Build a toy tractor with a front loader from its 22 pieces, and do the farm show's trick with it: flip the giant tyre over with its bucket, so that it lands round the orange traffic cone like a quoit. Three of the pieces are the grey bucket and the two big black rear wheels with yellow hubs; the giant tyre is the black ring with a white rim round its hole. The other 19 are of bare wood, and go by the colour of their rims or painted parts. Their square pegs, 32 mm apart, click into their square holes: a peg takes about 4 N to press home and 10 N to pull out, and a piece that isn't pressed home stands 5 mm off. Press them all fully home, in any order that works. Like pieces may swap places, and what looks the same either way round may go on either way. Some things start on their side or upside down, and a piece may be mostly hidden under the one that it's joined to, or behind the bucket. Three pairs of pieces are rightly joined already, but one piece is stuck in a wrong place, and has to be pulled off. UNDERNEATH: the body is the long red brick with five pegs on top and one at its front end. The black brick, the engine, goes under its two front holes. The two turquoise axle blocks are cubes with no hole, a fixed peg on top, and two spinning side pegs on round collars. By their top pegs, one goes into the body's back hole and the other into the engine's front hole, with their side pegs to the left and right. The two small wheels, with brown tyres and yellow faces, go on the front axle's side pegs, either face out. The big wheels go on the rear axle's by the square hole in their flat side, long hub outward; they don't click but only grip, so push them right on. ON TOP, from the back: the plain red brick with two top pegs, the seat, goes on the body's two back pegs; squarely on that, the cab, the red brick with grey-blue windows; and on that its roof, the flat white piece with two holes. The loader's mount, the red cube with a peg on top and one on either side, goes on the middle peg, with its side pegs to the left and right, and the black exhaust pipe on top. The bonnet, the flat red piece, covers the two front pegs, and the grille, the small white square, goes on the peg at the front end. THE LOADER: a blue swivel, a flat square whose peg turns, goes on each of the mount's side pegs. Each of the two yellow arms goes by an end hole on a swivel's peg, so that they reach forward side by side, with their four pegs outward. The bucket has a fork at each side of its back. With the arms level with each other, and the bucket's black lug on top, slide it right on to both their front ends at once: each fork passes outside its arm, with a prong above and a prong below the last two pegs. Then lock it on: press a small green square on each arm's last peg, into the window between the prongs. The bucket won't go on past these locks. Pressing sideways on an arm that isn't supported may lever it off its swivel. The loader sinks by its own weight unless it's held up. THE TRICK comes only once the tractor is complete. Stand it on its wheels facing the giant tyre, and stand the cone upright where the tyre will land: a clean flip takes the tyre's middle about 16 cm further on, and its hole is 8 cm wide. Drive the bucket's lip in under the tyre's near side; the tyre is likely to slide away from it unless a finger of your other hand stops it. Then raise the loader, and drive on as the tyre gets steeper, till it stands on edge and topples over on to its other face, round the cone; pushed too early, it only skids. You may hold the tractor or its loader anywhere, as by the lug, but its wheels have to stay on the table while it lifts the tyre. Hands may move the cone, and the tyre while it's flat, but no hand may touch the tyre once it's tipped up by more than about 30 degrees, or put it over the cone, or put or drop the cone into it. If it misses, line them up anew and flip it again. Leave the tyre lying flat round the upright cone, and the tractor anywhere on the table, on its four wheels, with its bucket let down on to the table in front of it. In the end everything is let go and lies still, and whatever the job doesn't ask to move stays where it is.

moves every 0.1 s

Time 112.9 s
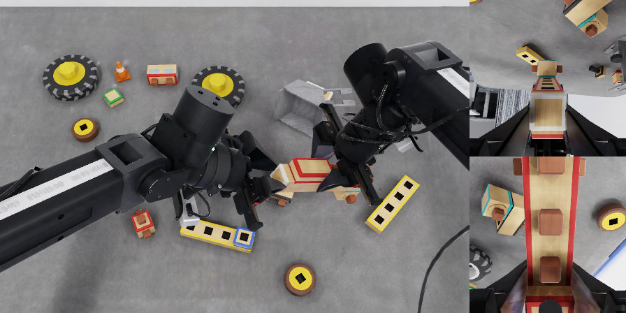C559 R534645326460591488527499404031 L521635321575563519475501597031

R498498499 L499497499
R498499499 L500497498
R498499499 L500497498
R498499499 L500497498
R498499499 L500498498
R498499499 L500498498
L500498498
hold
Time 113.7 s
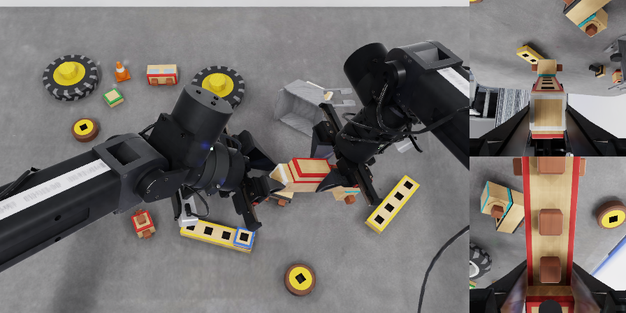C559 R534645325459590488527499404031 L521634321575563519475502597031

hold
hold
L501499499500501500521
L501499499500501500521
L500500500500500500517
L498502503
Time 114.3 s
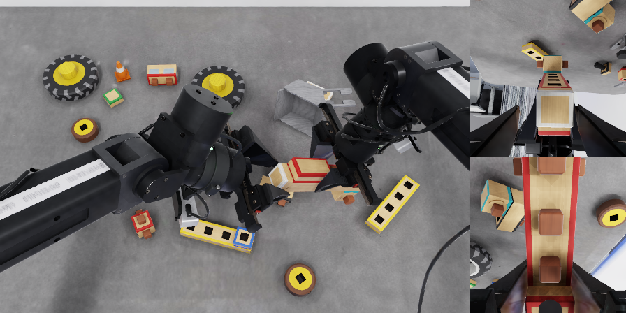C559 R533645325458590488527499404031 L521633319577562516477503597050

L498502504
L498502503
L499502502
L499502501
hold
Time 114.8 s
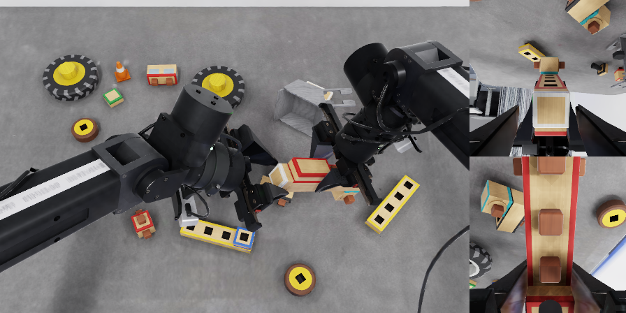C559 R534645325459590488527499404031 L521634320576562518476502597051

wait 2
L494496498
L488490497
R511498499500505500490 L485491499500498508506
R522496499501511500490 L487496502499498515506
R531493500502513500490 L493506506500497517500
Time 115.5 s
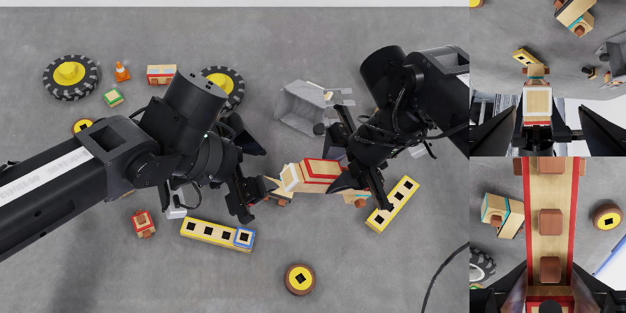C559 R539644324458590492519500402031 L517630322569569521472498596056

R534492500502512500490 L499515507499498517500
R534492499501511501490 L502517508499498516500
R535492498500511500490 L504517509500499515500
R535492497501510500490 L505519511501499515500
R534492497501509500490 L506520511500499515500
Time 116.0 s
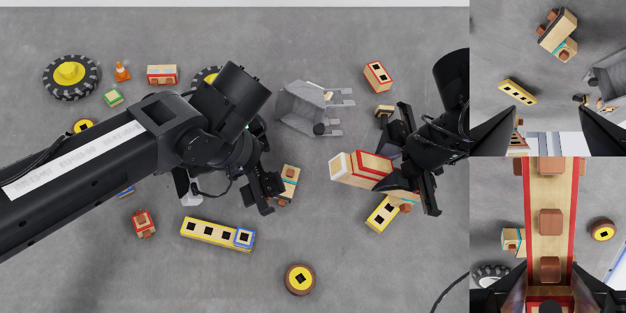C559 R555640324457590501500502400031 L519636326552582523472491595056

R535492497501509500490 L507521511500499515500
R535492497501510500490 L508522511501500515500
R535492497501510500490 L507523511501500516500
R535492497501511500490 L508526512501501517500
R533492498501512500490 L507528513501501517500
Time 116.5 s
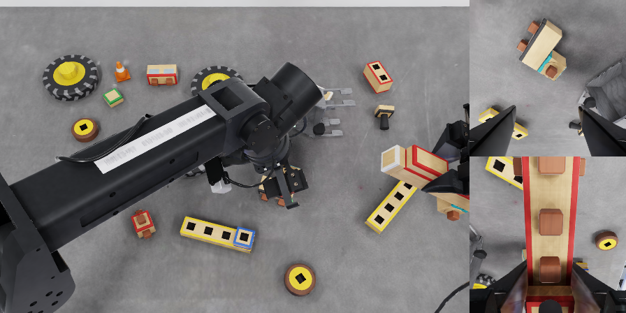C559 R575636322459590511479503402031 L525647334530592526475482595056

R527492499502511500490 L505526510501501515500
R514495500501506500490 L502523507501501513500
R504498501 L501519506501501511500
L500517505500501509500
L499515504500501508500
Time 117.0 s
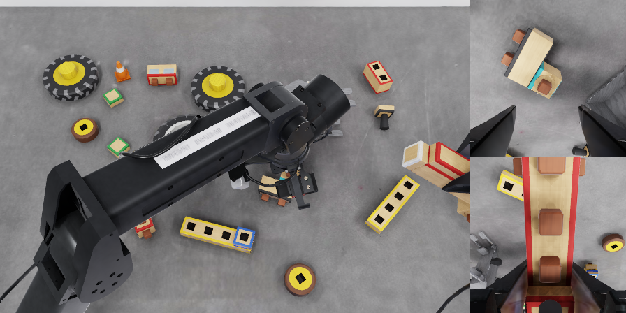C559 R580634322460590515471504404031 L528656338516595528480476595056

L498513502500501507500
L498512502500501506500
L499511501499501505500
L499509501499501505500
L497507499502523511500
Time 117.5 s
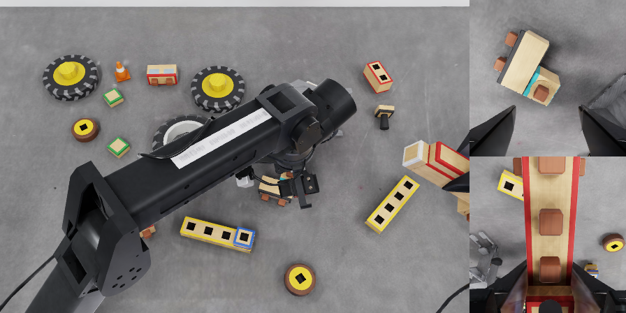C559 R580634322460590515471504404031 L529659339512595528482474595056

L496505498505545517500
L497504498507557521500
L497503498507561522500
L497503499507562522500
L497503499507562522500
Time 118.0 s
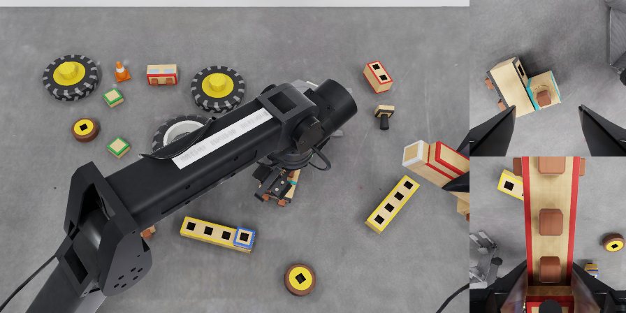C559 R580634322460590515471504404031 L527659339510595528571473566056

L497504499507562522500
L498504499507562522500
L498504500507562521500
L498504500507562521500
L499506501505540514500
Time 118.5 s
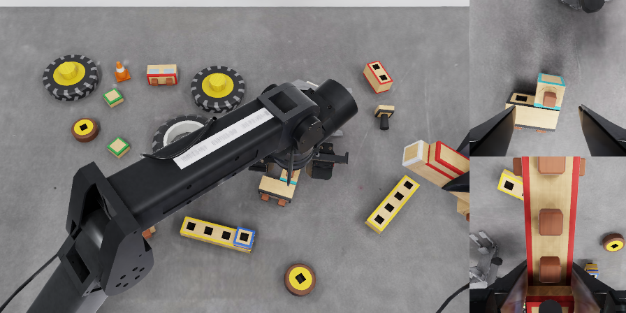C559 R580634322460590515471504404031 L527660340510595529597497478056

L500509501502518507500
L500508501500505503500
L500506501
L500504501
L500502500
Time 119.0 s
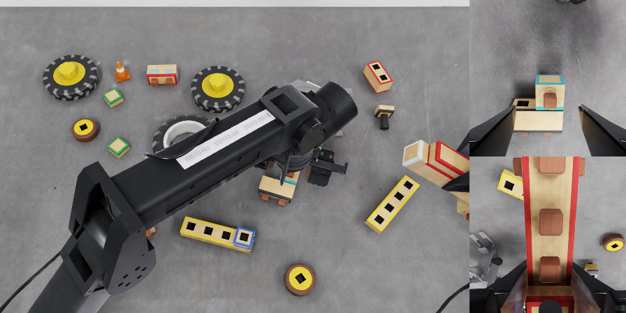C559 R580634322460590516471504404031 L527661340509595529595500468056

L500503500
L499503500
L499502500
hold
hold
L502507502
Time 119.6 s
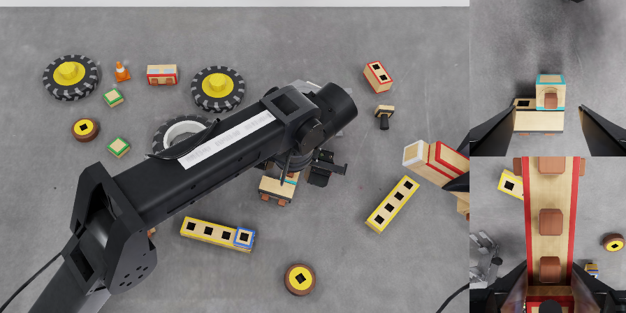C559 R580634322460590516471504404031 L527662340509595529595501468056

L504514503501500499500
L505518505
L505516506
L504513506
L503512505
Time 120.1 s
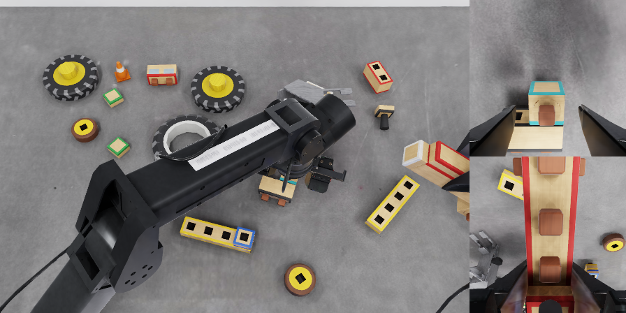C559 R580634322460590516471504404031 L528669341509595529595501468056

L502508504
L502507503
L501507504
L501508504
L501508504
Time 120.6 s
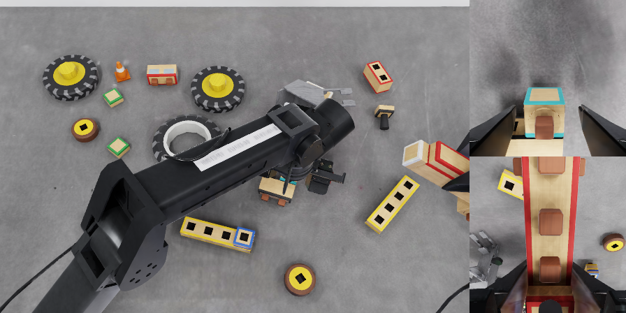C559 R580634322460590516471504404031 L529673342509595529595501468056

L501507503
L500504502500500500460
L500502502500500500460
L500501502500500500460
L500500501500500499469
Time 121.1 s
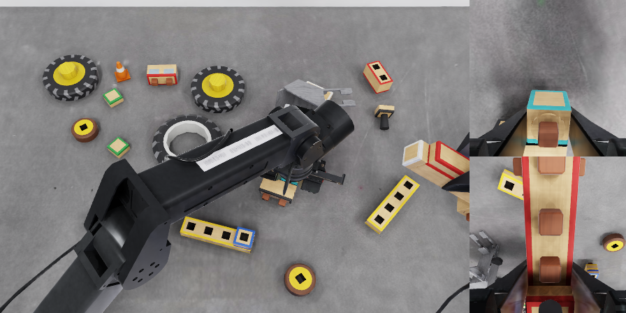C559 R580634322460590516471504404031 L529674343509595529594501467031

L500500501500500499469
L500500501500500499469
hold
hold
hold
